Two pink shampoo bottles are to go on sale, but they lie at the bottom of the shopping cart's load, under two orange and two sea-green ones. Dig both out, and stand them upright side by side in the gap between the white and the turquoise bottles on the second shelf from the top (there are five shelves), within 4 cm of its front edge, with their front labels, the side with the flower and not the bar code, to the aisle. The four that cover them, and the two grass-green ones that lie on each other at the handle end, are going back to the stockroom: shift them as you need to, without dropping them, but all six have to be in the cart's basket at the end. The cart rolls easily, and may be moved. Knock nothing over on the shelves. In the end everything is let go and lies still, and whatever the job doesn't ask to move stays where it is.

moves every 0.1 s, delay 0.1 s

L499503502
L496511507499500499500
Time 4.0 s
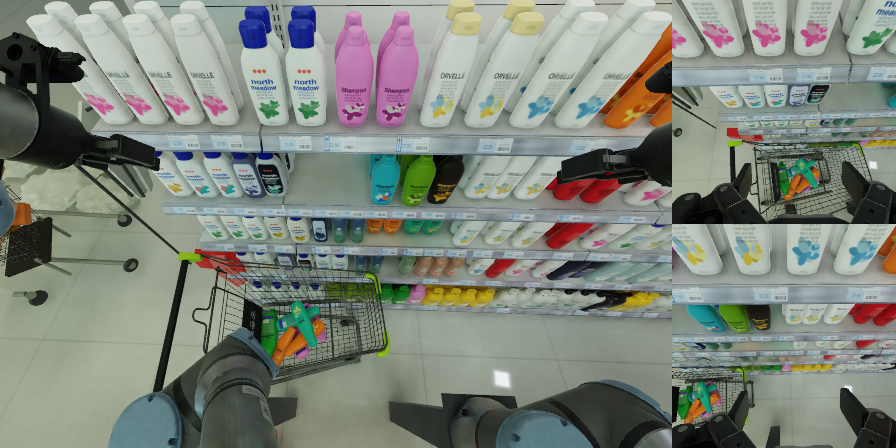C558 R595587323504588547600498494088 L413587334505588547600498493088

L493524514497499499500
L490542523495499498500
L488561531494498497500
L488581538492498496500
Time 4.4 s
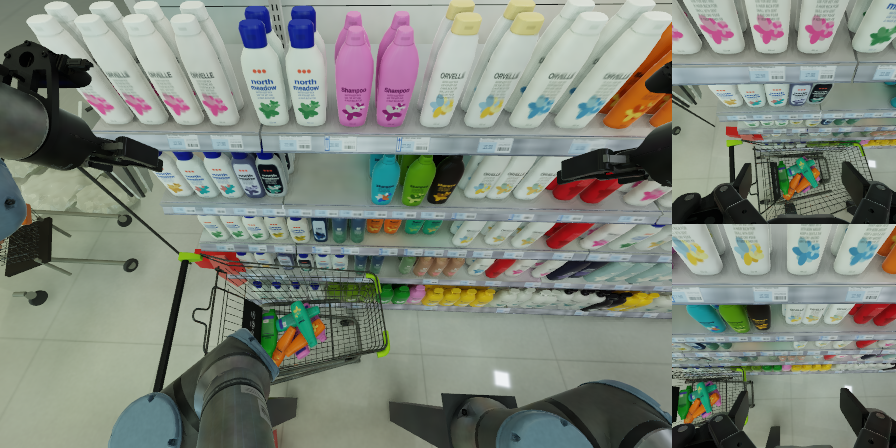C558 R595587323504588547600498494088 L411591337506589546600497493088

L492600541490498496500
L498619540489498496500
L501596530491498497500
L509608525490498497500
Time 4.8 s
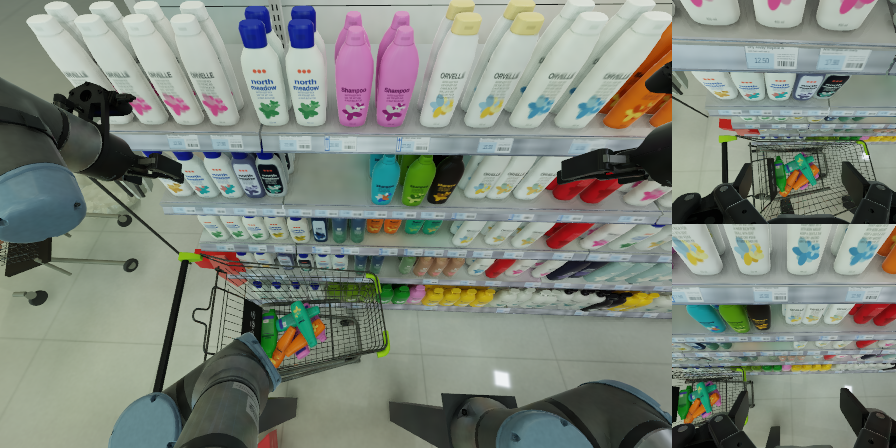C558 R595587323504588547600498494088 L409613346508592539600493495088

L517618518489497498500
L527636511487497498500
L524611505489498499500
L532619495489497499500
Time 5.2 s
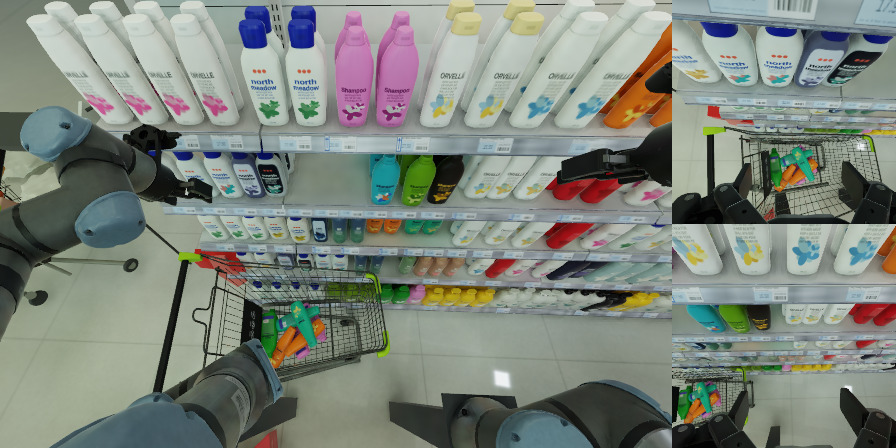C558 R595587323504588547600498494088 L412641352509595531600491498088

L540623482488497500500
L533597482491498500500
L540604470489498501500
L544605457489498502500
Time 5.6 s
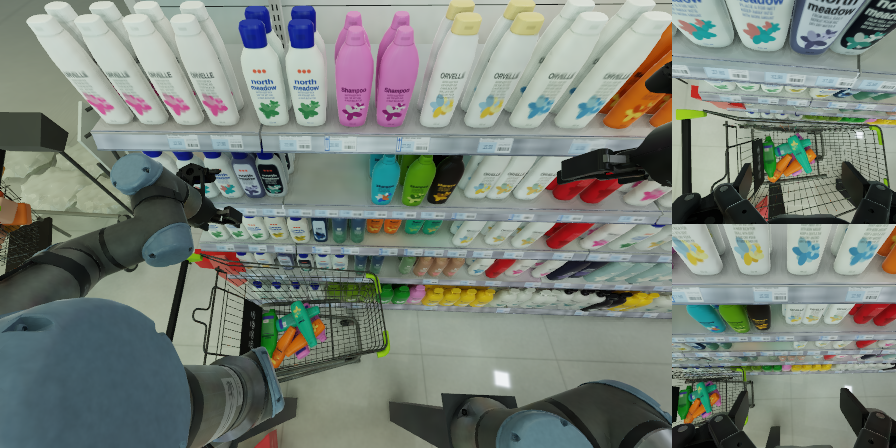C558 R595587323504588547600498494088 L420668350509597522600490501088

L549610442488497503500
L540586450490498502500
L540581441490498503500
L538573434491498503500
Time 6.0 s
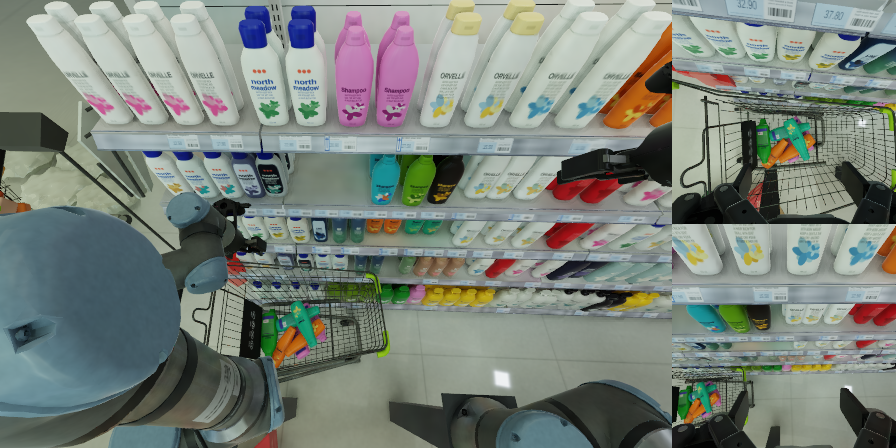C558 R595587323504588547600498494088 L430693339507599514600492504088

L538569427491498504500
L535562422491498505500
L531552424491498505500
L525540431493498504500
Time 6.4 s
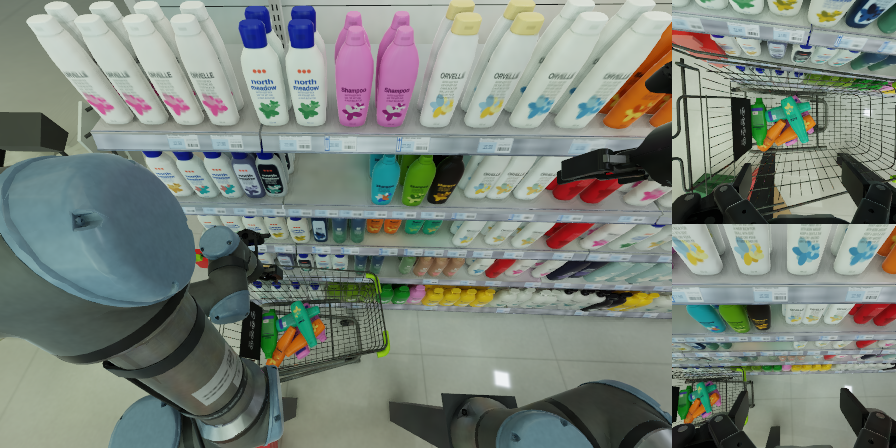C558 R595587323504588547600498494088 L439709323504600506600496506088

L519529443494499504500
L513519457496499503500
L508512472497500502500
L504507484
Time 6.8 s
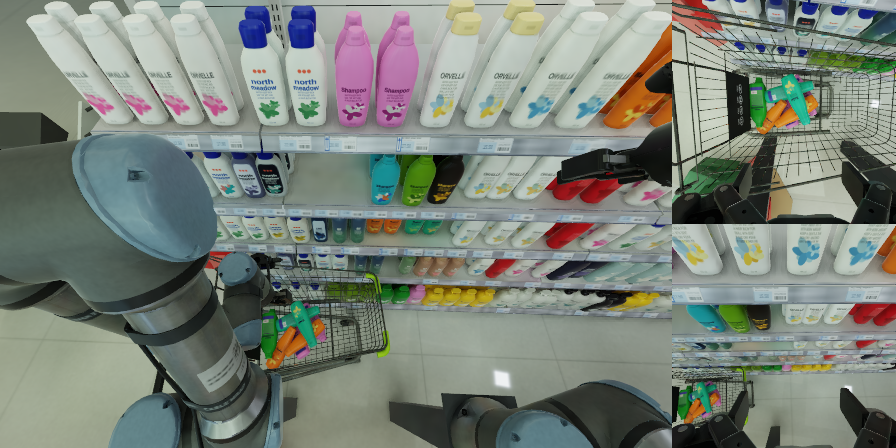C558 R595587323504588546600498494088 L444717309501600501600499507088

L502503491
L501502496
L500501498
hold
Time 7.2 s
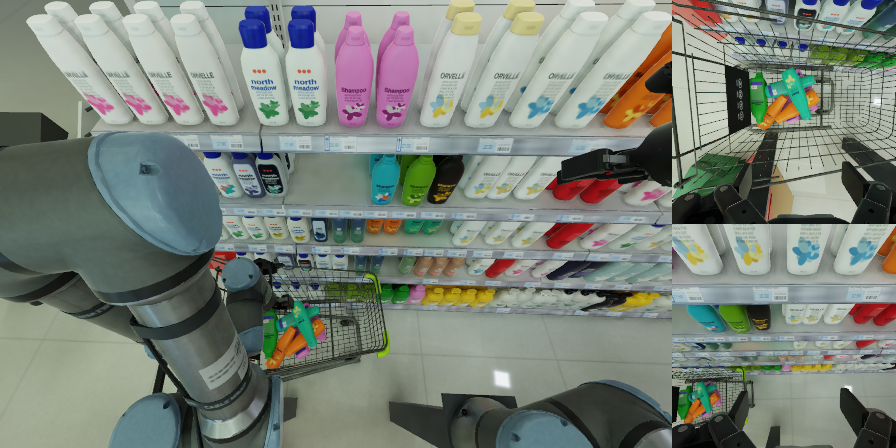C558 R595587323504588546600498494088 L444719306500600500600500507088

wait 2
L500502502
L500506508500499499500
L499514518500497498500
L499525530500496496500
L498538541499494495500
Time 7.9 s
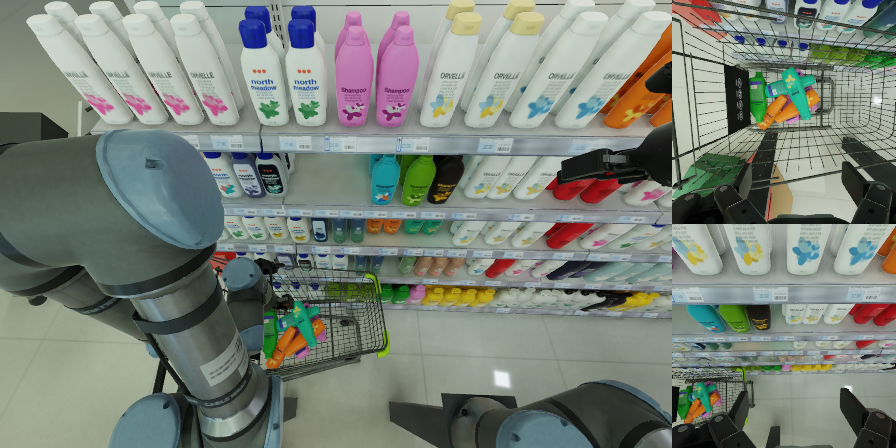C558 R595587323504588546600498494088 L444720307500600499600500508088

L497552549499493493500
L496566555498491492500
L495581557498490491500
L494595555498489490500
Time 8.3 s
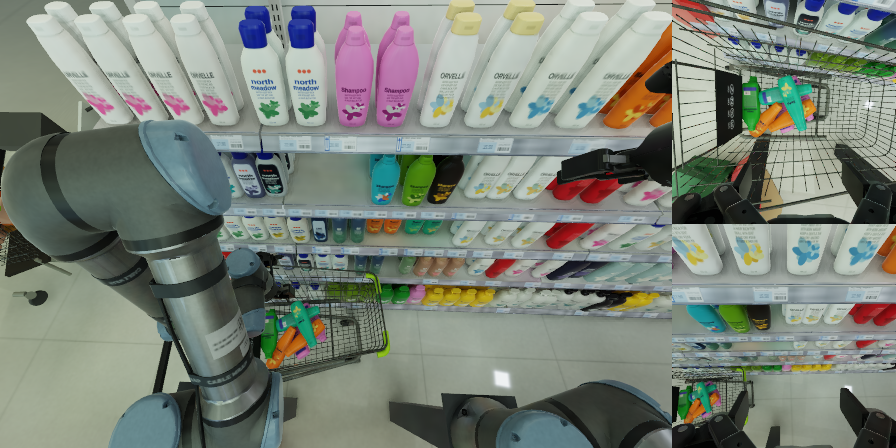C558 R595587323504588546600498494088 L444731318505600498599495513088

L495608550498488489500
L496619542498487489500
L497628532498487488500
L498600521498490491500
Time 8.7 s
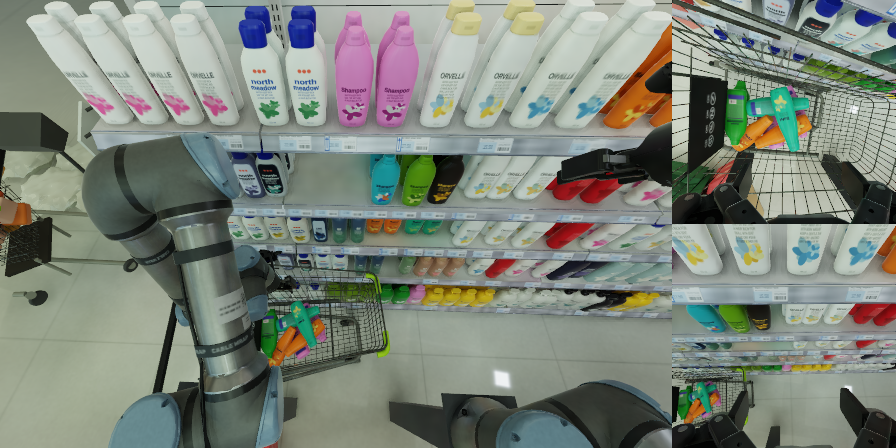C558 R595587323504588546600498494088 L443756330514599497596487523088

L500603512498490491500
L503605503498490491500
L506612495498489491500
L509615486498489490500
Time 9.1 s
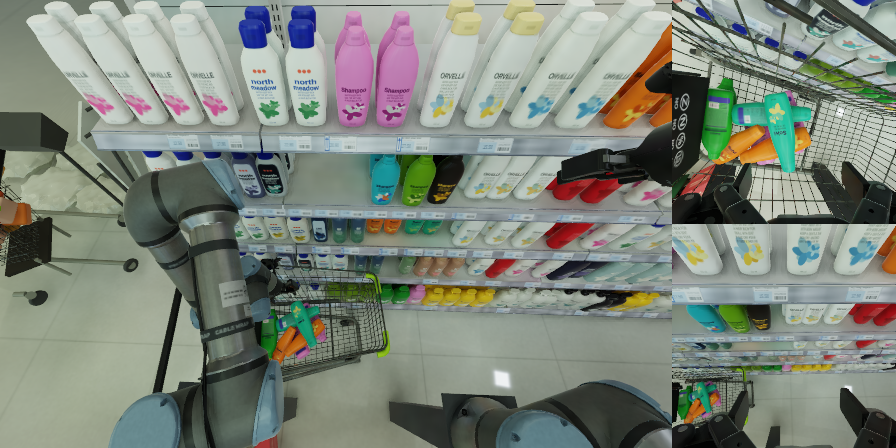C558 R595587323504588546600498494088 L443782334522597497593480531088

L512611479499489491500
L513601474499490491500
L514587473499491492500
L513570475499493494500
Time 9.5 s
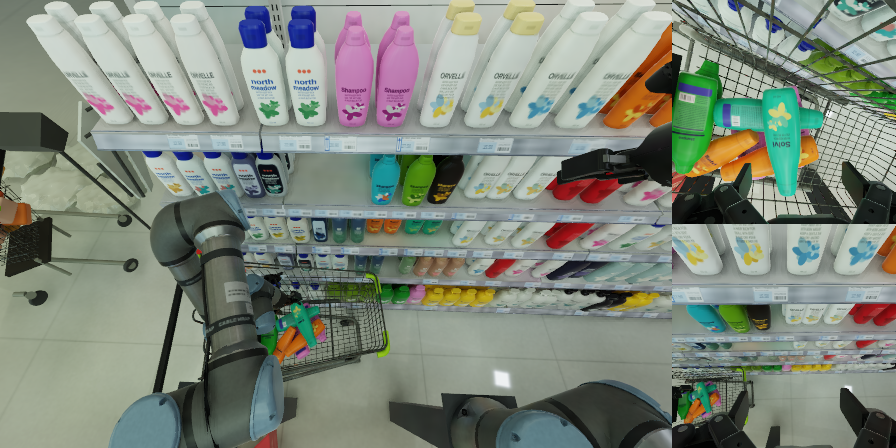C558 R595587323504588546600498494088 L445808330530595498588474540088

L510550481499495496500
L507532487500497497500
L504518493
L502509497
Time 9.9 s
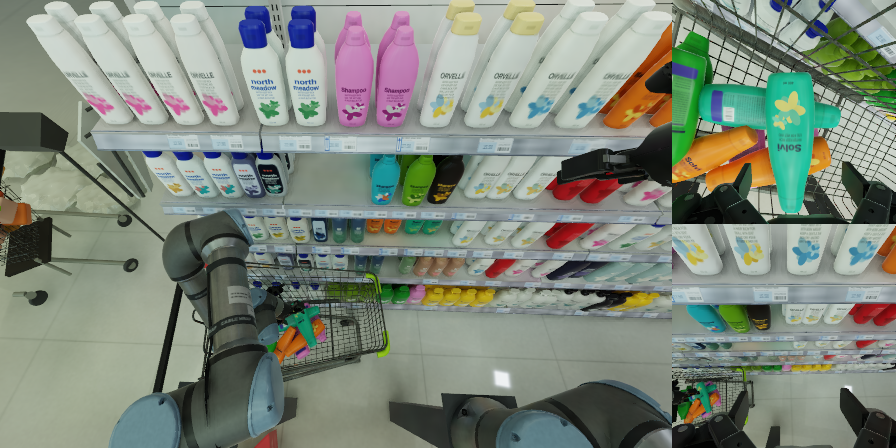C558 R595587323504588546600498494088 L448822324534594499585470544088

L500504500
L500502501
hold
hold
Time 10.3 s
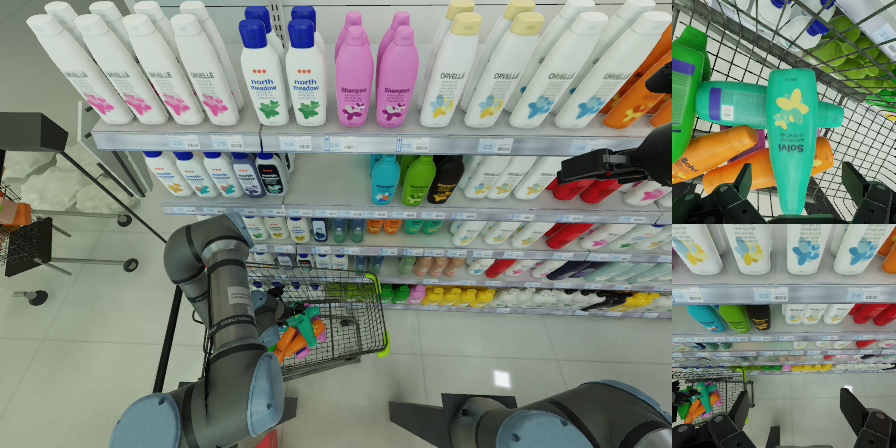C558 R595587323504588546600498494088 L448824324534594499584470544088

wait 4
L504512501
L513538504
L522563504
L526570502
L521556501
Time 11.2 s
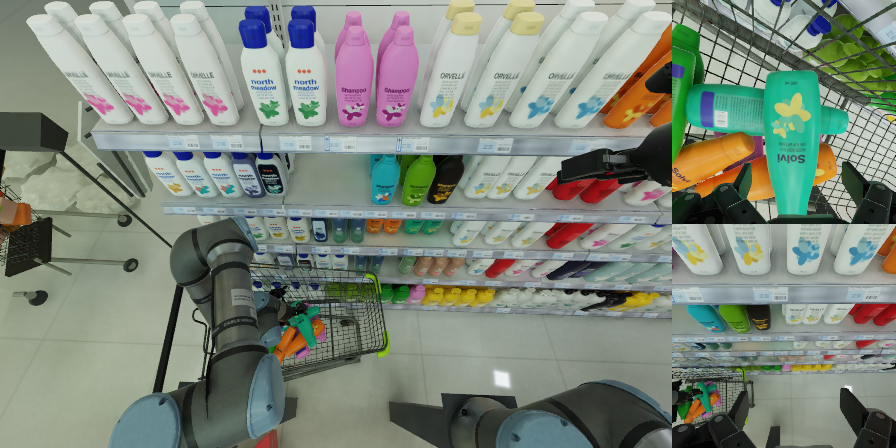C558 R595587323504588546600498494088 L450831325534594500584469544088

L515538499
L509521499
L505511499
L503505499
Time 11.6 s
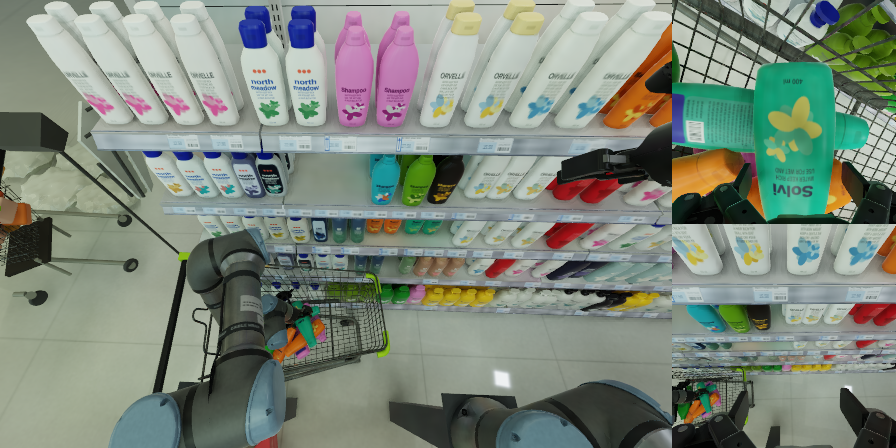C558 R595587323504588546600498494088 L454841325534594500584469544088

L502503498
L501501498
hold
hold
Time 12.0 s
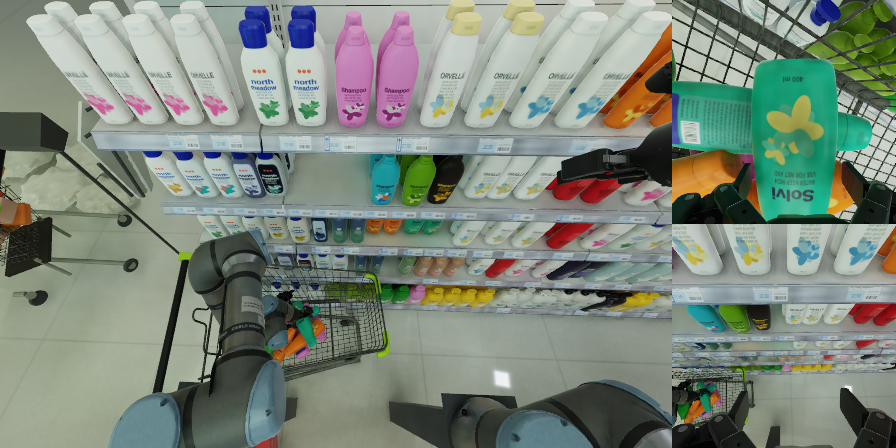C558 R595587323504588546600498494088 L455843325534594499584469544088

hold
hold
L500499500500500500460
L500499501500500500460
L499499501500500500460
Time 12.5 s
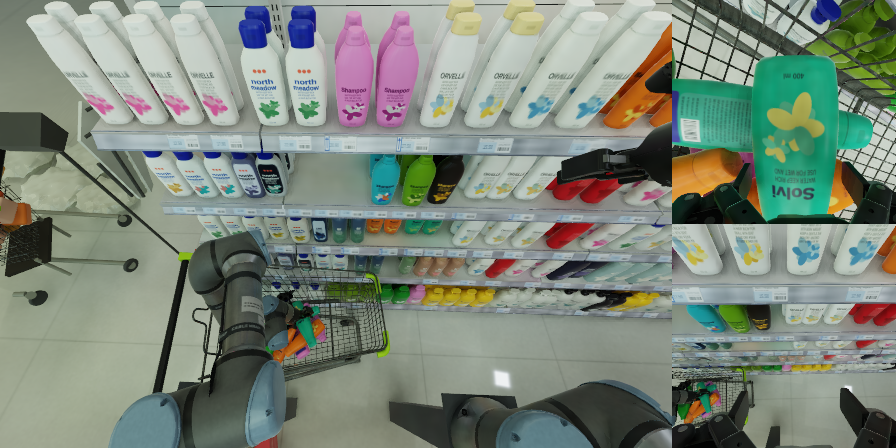C558 R595587323504588546600498494088 L455843325534594499584469544088

L499499502
L499499502500500500460
L499500501500500500460
L500500501500500500460
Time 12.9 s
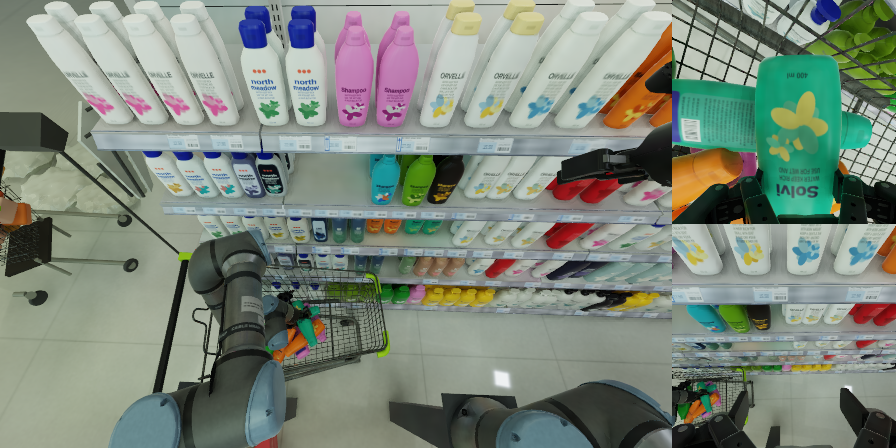C558 R595587323504588546600498494088 L455842325534594499584469544059

L500500500500500500460
L500500500500500500460
L517487500501503499490
L555456494503511498490
L593425482505519496490
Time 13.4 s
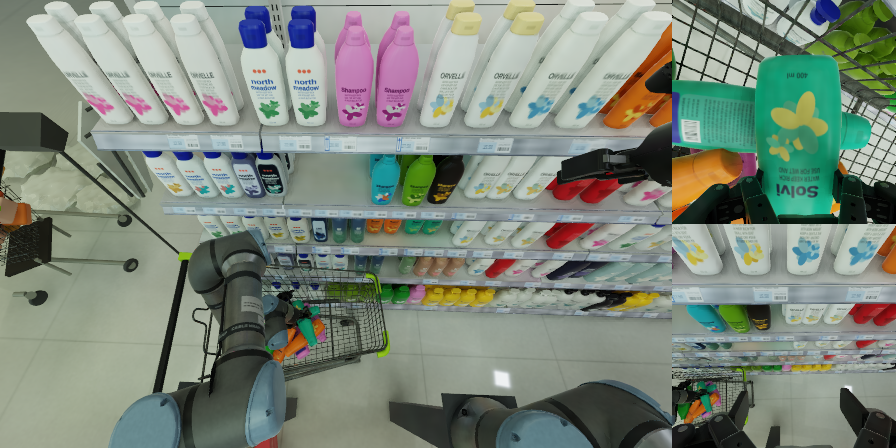C558 R595587323504588546600498494088 L456841325535594499585469544059

L585431482505518497490
L584432476505517497490
L557453481503512498490
L537470486502508498490
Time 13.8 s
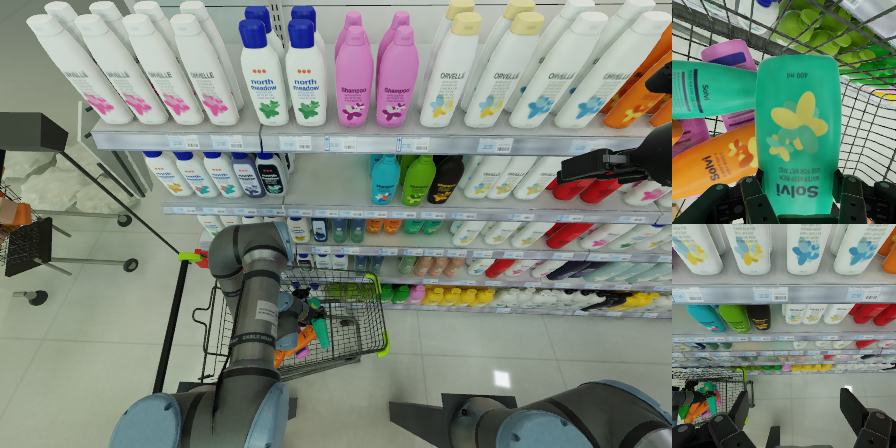C558 R595587323504588546600498494088 L475826322537593498589466530059

L521483491501504499490
L510491495
L505496497
L503498499
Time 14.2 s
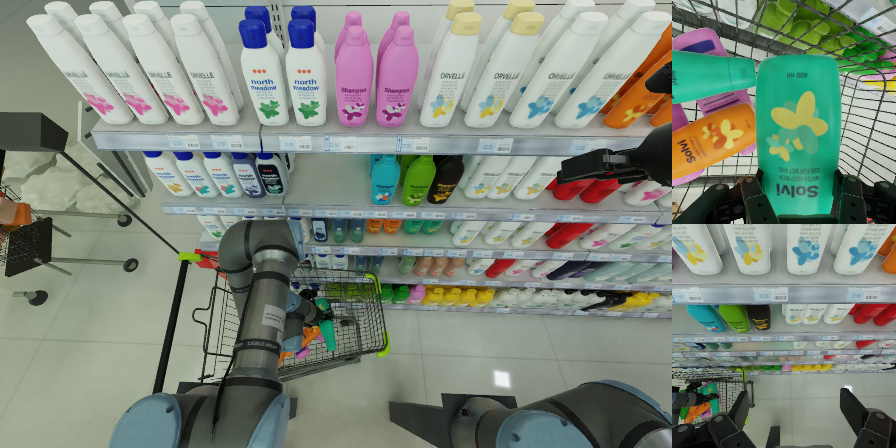C558 R595587323504588546600498494088 L482820319538593497590464525059

hold
hold
hold
hold
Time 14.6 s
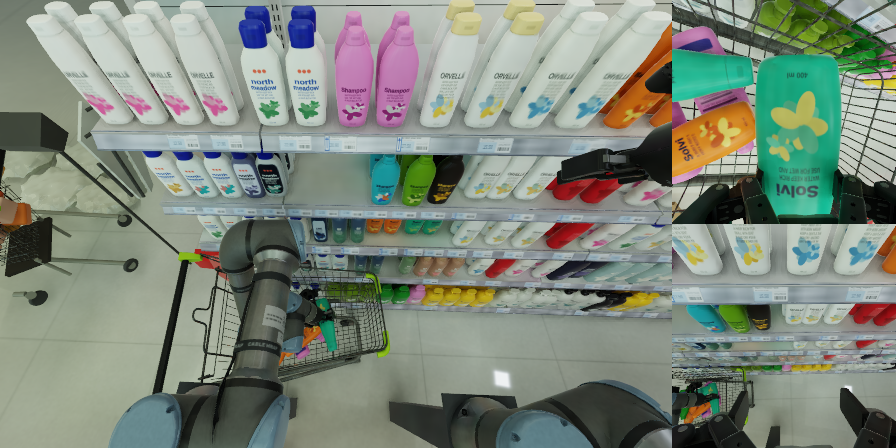C558 R595587323504588546600498494088 L482820319538593497590464525059

hold
L503505502500501500490
L514518506501503499490
L530535510501506498490
L548553512501509497490
L565565514502511496490
L577571512502512495490
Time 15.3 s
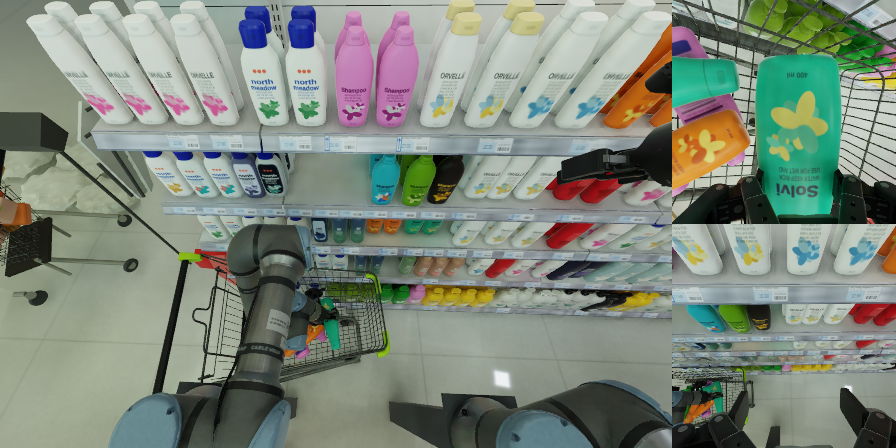C558 R595587323504588546600498494088 L488827321539592497590463521059

L582569508502513495490
L577560503501512495490
L562546499501509496490
L543530497500506498490
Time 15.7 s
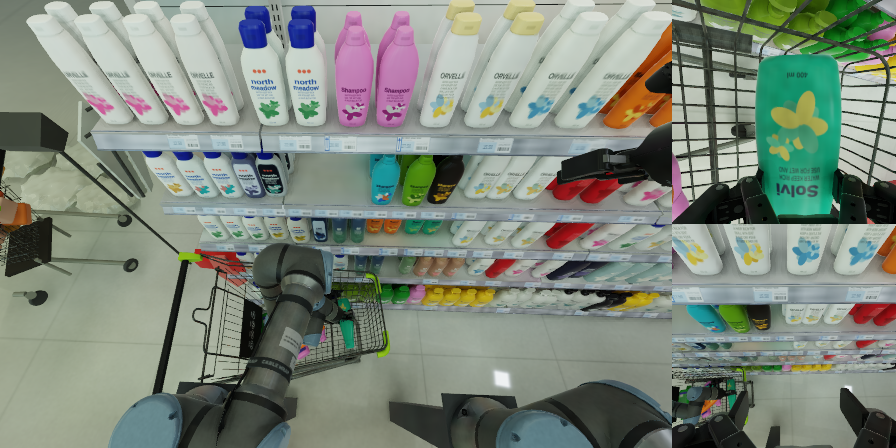C558 R595587323504588546600498494088 L507843324542591494590459511059

L525518497500504499490
L513510497
L506505498
L503503498
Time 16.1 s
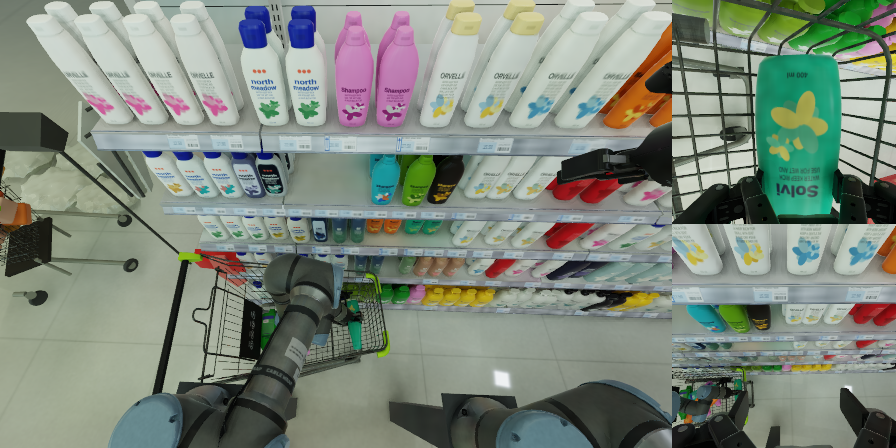C558 R595587323504588546600498494088 L515848324543590493590458507059

L501502498
L500501498
hold
hold
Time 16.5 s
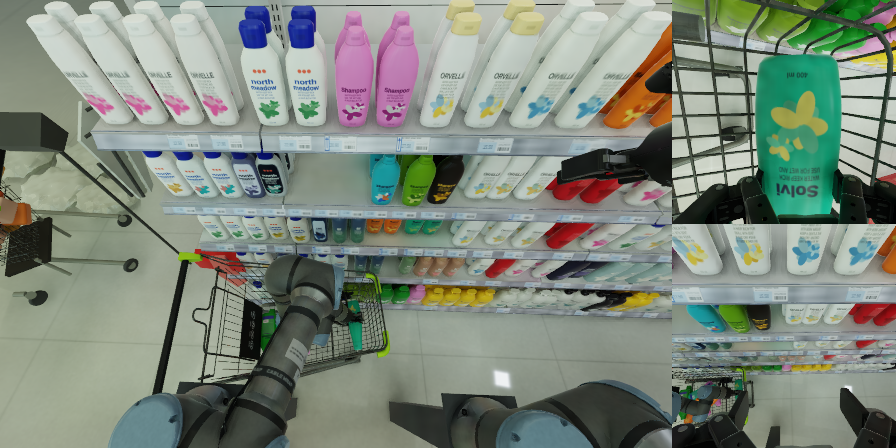C558 R595587323504588546600498494088 L515849323543590492590458507059

hold
hold
L499500500500500500529
L500500501500500500529
L500500501500500500529
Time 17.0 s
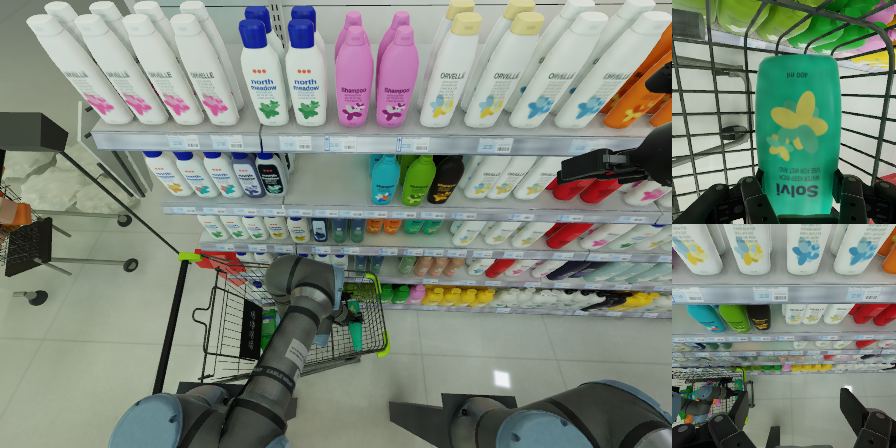C558 R595587323504588546600498494088 L515849323543590492590458507059

L500500501500500500529
L500500501500500500528
L500500501500500500514
hold
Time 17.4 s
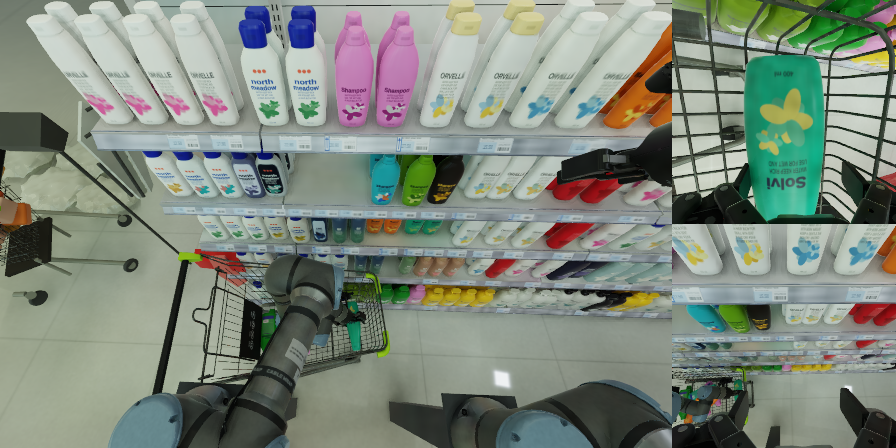C558 R595587323504588546600498494088 L515849323543590492590458507088

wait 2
L496490502
L487473503
L483464503
L485468503
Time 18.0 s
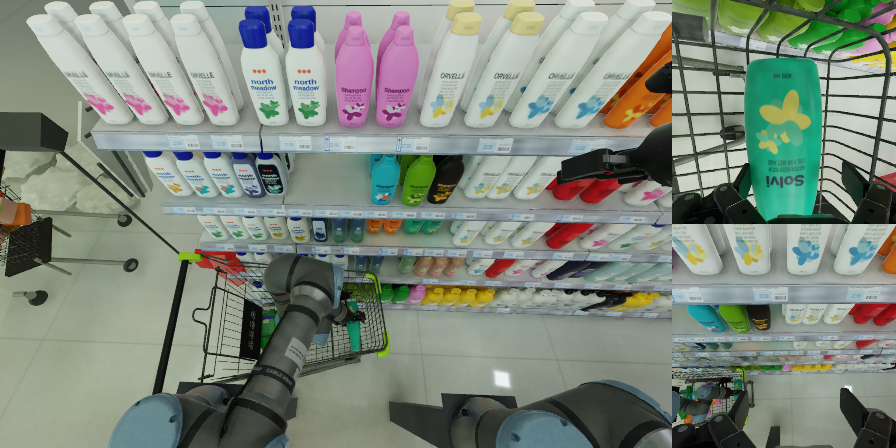C558 R595587323504588546600498494088 L514847324543590492590458507088

L489477502
L494486501
L497493500
L499496500
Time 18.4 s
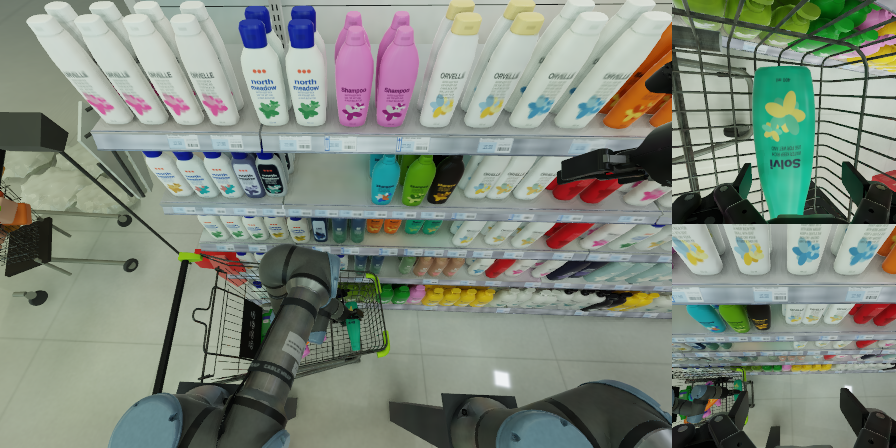C558 R595587323504588546600498494088 L511840324543590492590458507088

hold
hold
hold
hold
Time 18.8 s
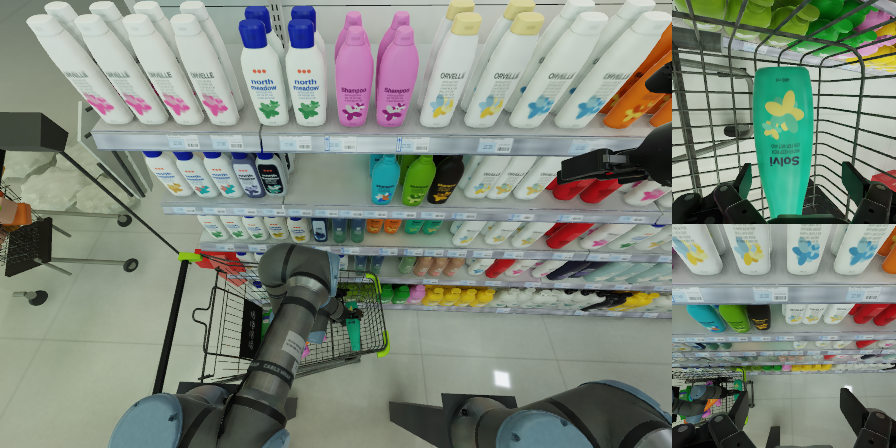C558 R595587323504588546600498494088 L511839324543590492590458507088

hold
L499501500
L494500500501502501500
L487499500503505502500
L477497501505509503500
L468494502507513504500
L459491503509517506500
L451489501510520507500
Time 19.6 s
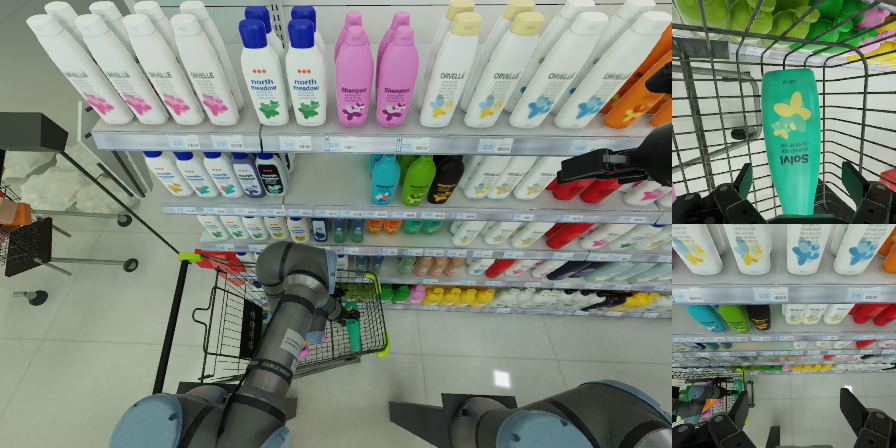C558 R595587323504588546600498494088 L506839324541591493591459500088

L445486500510524508500
L439484497510526509500
L436481495509529509500
L433479492509530509500
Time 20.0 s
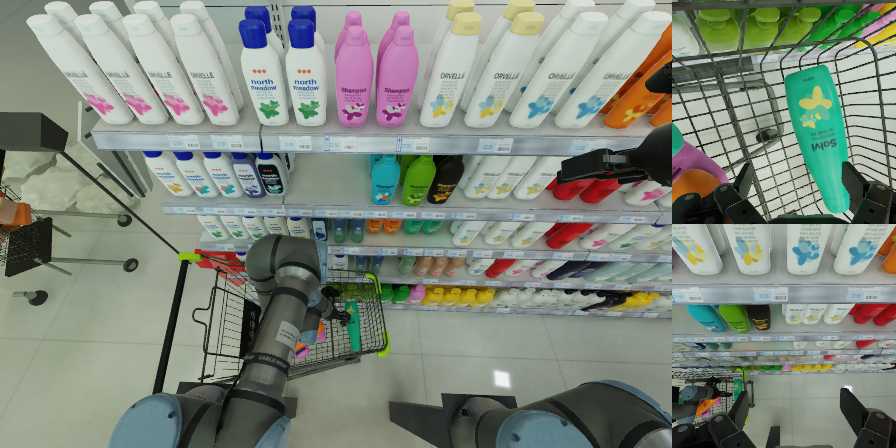C558 R595587323504588546600498494088 L494836325534594494592466479088

L433477489508532509500
L433475486507532509500
L435474484505532509500
L438473482504532508500
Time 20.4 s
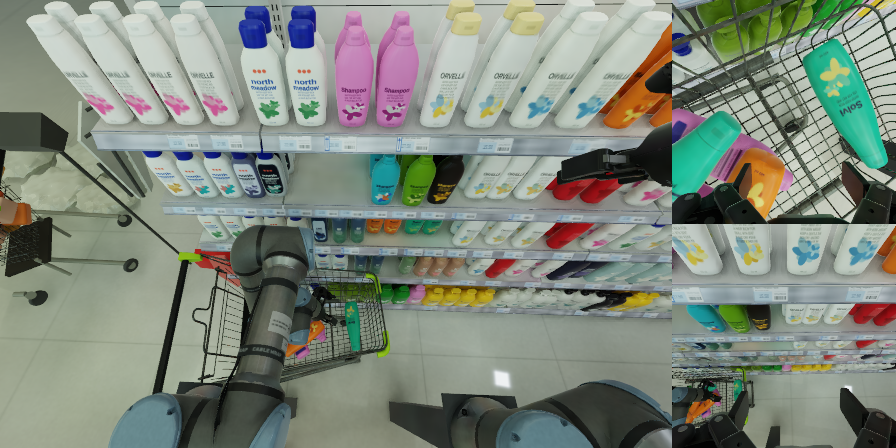C558 R595587323504588546600498494088 L478831323525597493585475454088

L442474481502530508500
L448474480501528507500
L454476481500525506500
L461479482500522505500
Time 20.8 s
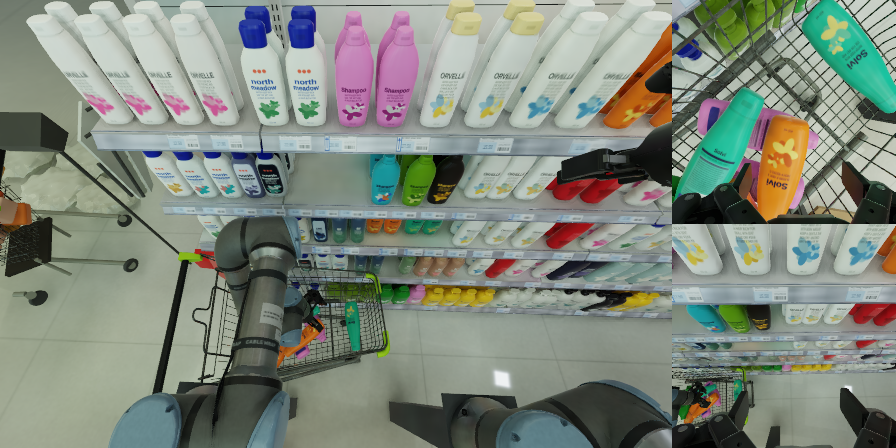C558 R595587323504588546600498494088 L464825318516598490572481433088

L468482485500518503500
L477487489500513502500
L485491493500509501500
L491495496500505501500
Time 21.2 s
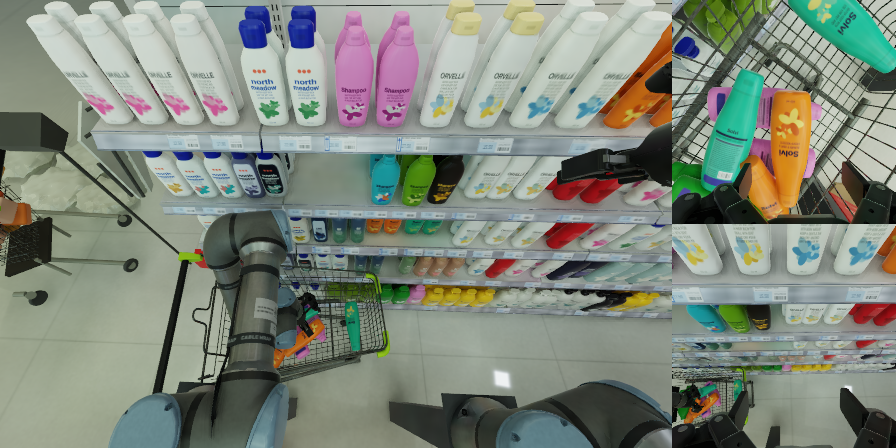C558 R595587323504588546600498494088 L456820315512599488561484423088

L495497498
L497498498
L499499499
hold
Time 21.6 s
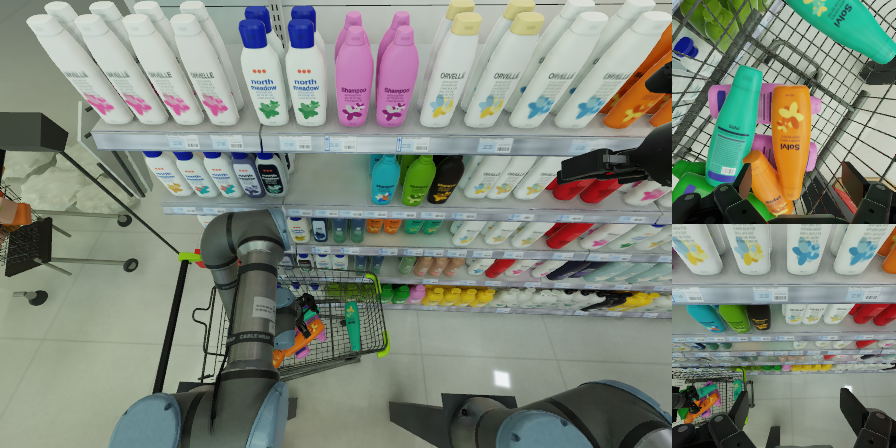C558 R595587323504588546600498494088 L455819314511599488559484421088

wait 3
L501510500
L503533499
L506563496
L508588490
L510598485
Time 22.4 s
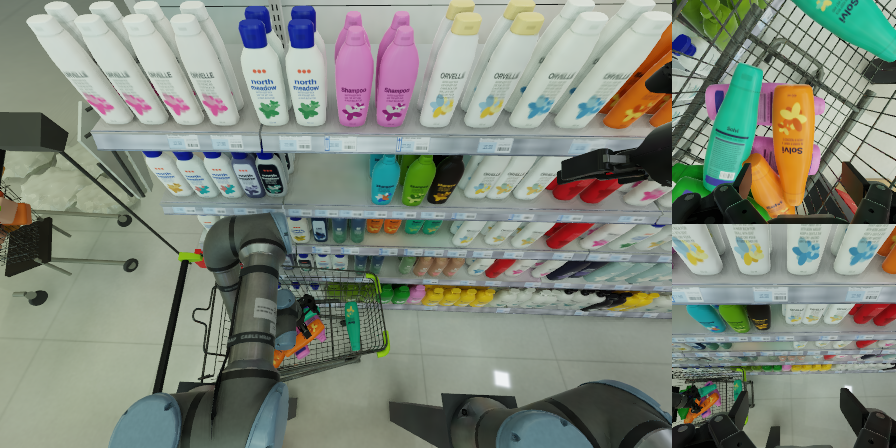C558 R595587323504588546600498494088 L455826314510599488559484421088

L509587484
L507563486
L505539490
L503521494
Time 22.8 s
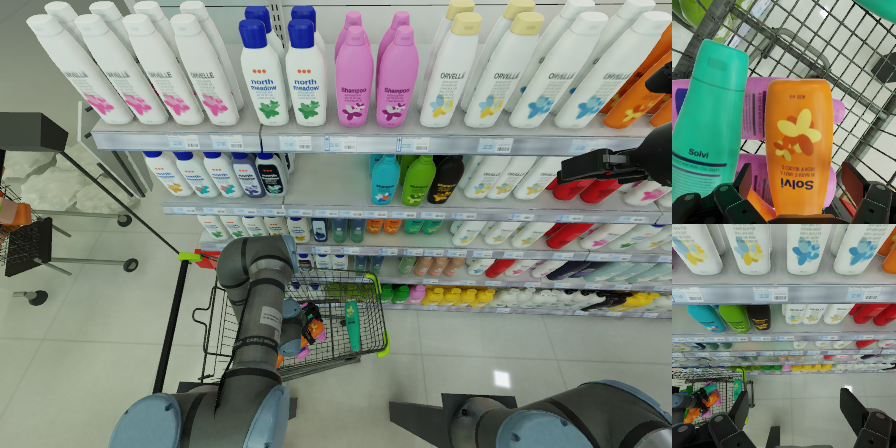C558 R595587323504588546600498494088 L457846311510599488559484421088

L502511496
L501506497
L501503498
L501502498
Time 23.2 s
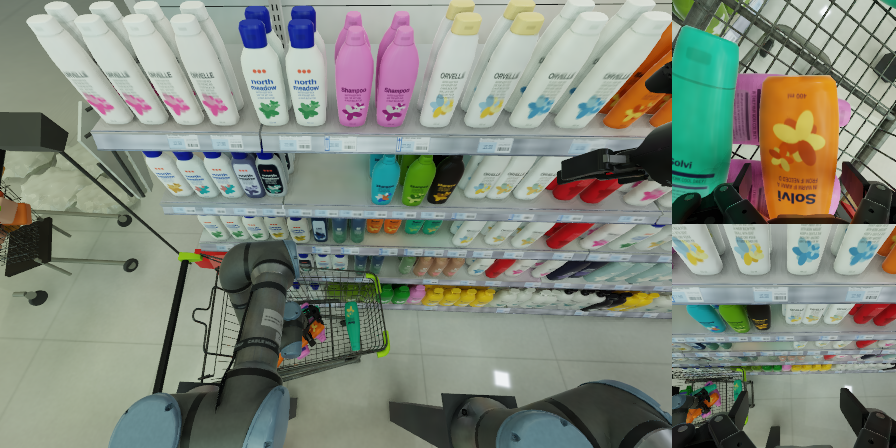C558 R595587323504588546600498494088 L457850310510599488559484421088

hold
hold
hold
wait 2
L499499501499500501460
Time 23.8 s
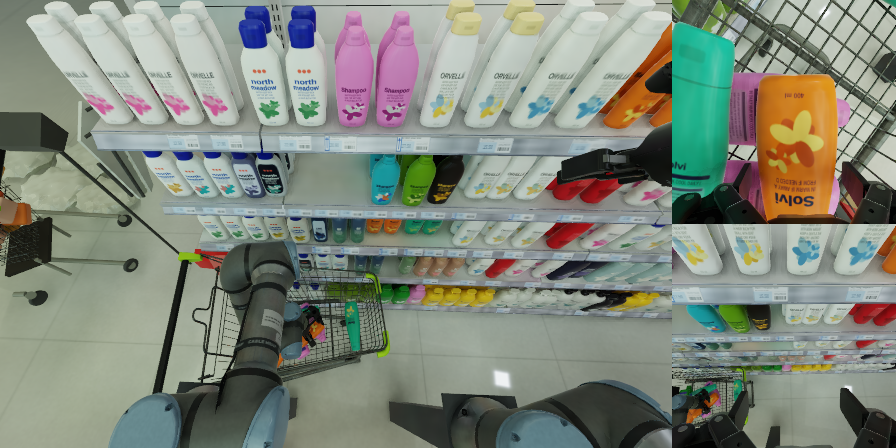C558 R595587323504588546600498494088 L458850310510599488559484421088

L499499501499500501460
L499499501499500501460
L499499501
L500499501500500500460
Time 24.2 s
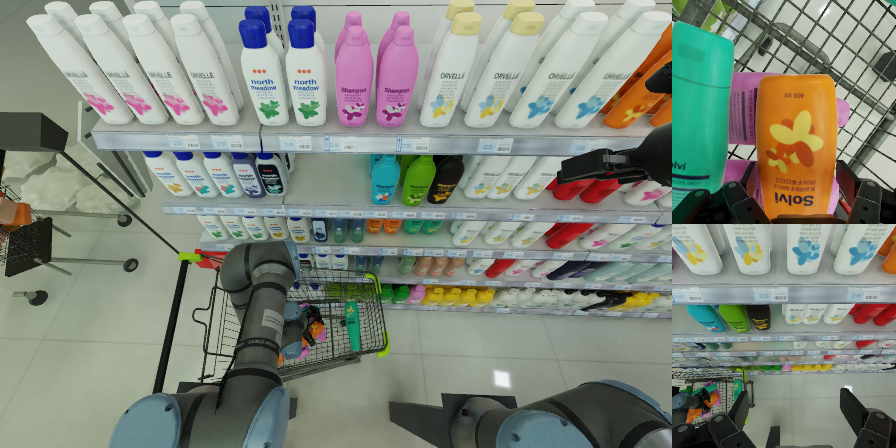C558 R595587323504588546600498494088 L458850310510599487559484421072

L500499501500500500460
L500500500500500500460
L500500500501500500460
L500500500501500500460
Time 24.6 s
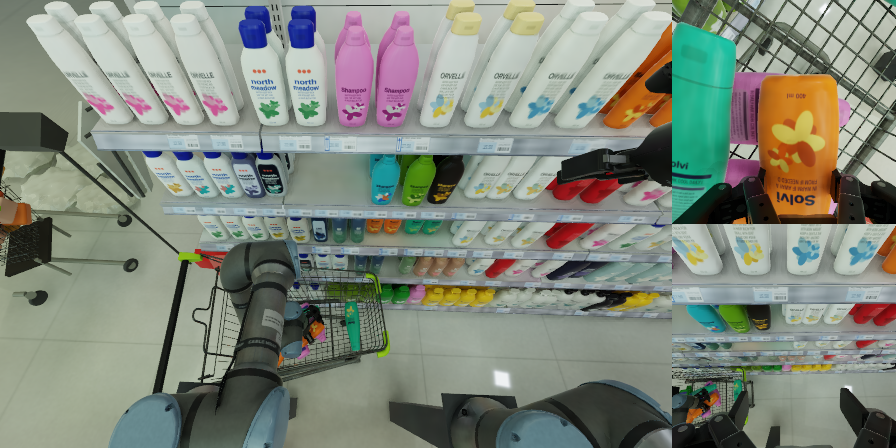C558 R595587323504588546600498494088 L457850310510599487559484421056

hold
hold
hold
L500501498
